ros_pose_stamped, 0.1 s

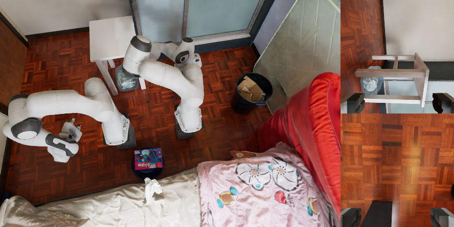R 320 -322 16, -17 -5 -98, 6 -100 4, 78. L 85 547 -70, 95 -31 -5, 5 -2 100, 77. Camera -542 -30 1188, 42 -7 -90, -18 -98 0
right_pose: {position: {x: 0.3199, y: -0.3223, z: 0.0158}, orientation: {x: 0.996, y: 0.026, z: -0.087, w: 0.025}}
right_gripper: {position: 0.0780}
left_pose: {position: {x: 0.0847, y: 0.5465, z: -0.0701}, orientation: {x: 0.586, y: 0.427, z: 0.406, w: 0.557}}
left_gripper: {position: 0.0771}

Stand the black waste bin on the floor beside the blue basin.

right_pose: {position: {x: 0.3205, y: -0.3720, z: 0.0206}, orientation: {x: 0.995, y: -0.033, z: -0.090, w: 0.034}}
right_gripper: {position: 0.0779}
left_pose: {position: {x: 0.0847, y: 0.5464, z: -0.0700}, orientation: {x: 0.586, y: 0.427, z: 0.406, w: 0.557}}
left_gripper: {position: 0.0779}
